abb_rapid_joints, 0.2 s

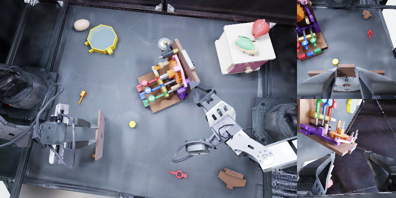R joints 29 -14 38 -67 71 2, 24 -122 228, 69 55 -48, 18 51 84, 67. L joints -45 -21 54 73 42 -102, -122 152 159, 9 -81 -58, -99 -10 -1, 27. Camera -128 -18 718, 23 4 -97, 13 -99 -1
T_ROB_R: MoveAbsJ [29.3,-13.8,37.6,-66.6,70.6,2.0], vmax, fine, tool0;
T_ROB_R: g_MoveTo 66.5;
T_ROB_L: MoveAbsJ [-44.7,-20.6,54.0,72.9,41.9,-102.4], vmax, fine, tool0;
T_ROB_L: g_MoveTo 27.5;

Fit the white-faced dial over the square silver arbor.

T_ROB_R: g_MoveTo 67.4;
T_ROB_L: MoveAbsJ [-39.3,-20.9,51.9,72.8,40.5,-100.0], vmax, fine, tool0;
T_ROB_L: g_MoveTo 15.2;
